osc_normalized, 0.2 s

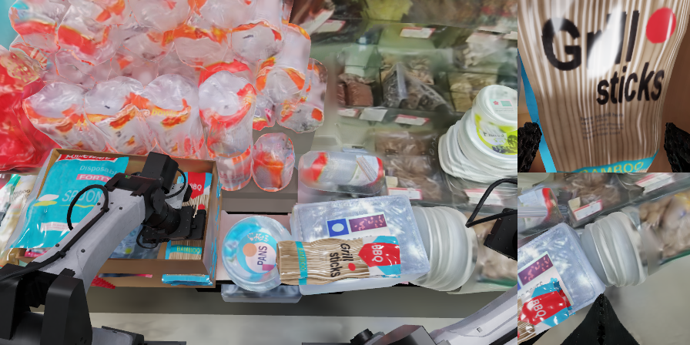R 198 -436 1013, 49 -10 -87, -41 -90 -12, 0. L 256 138 806, 2 -25 -97, 0 -97 25, 93. Camera -8 -20 1587, 48 -1 -88, 1 -100 1

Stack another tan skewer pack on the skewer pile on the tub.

[0.000, 0.000, 0.000, 0.000, 0.000, 0.000, 1.00, -0.002, -0.002, 0.001, 0.000, 0.000, 0.000, -1.00]
